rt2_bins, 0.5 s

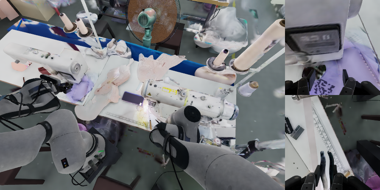R 362 15 81, -3 14 -99, -99 10 4, 28. L 176 749 64, 66 21 -73, 27 -96 -4, 58. Camera 134 23 920, 34 26 -91, 61 -79 0

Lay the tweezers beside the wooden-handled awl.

0 124 133 98 128 129 130 255 128 128 128 128 128 128 89
